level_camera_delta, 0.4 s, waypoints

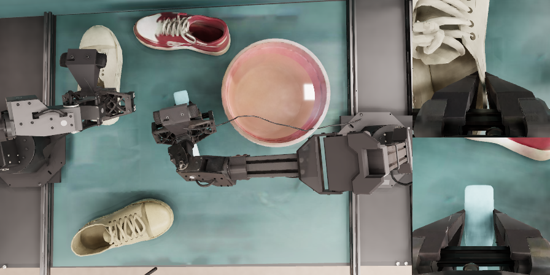R -57 797 108, -11 63 77, 98 -7 19, 31. L -232 754 126, 5 93 35, 100 -5 -1, 3. Camera 854, 0 100 3, 100 0 0

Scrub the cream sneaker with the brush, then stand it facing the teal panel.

R489498508495503507469 L481518502500495506497
